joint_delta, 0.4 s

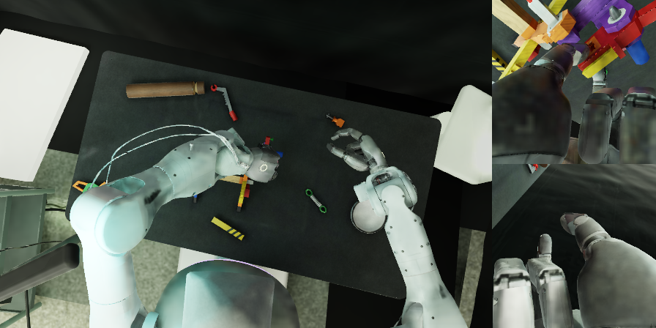R joints 68 -66 19 92 -32 4 -20, 525 -207 215, 11 91 -40, -74 34 57, 23, tips -48 -80 197, -45 -109 197, -27 -79 96, -7 -82 91, 12 -87 82. L joints 124 -11 -54 86 -103 -27 25, 431 -26 159, 22 -4 -97, 2 -100 5, 12, tips -46 84 191, -48 107 193, -26 78 96, -7 82 92, 11 86 82. Camera 381 10 1287, 4 1 -100, 16 -99 0

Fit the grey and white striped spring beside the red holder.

R491494511500485501500503t500500500i500500500m500500500r500500500 L500500500500500500500488t499499500i500500500m500500500r500500500
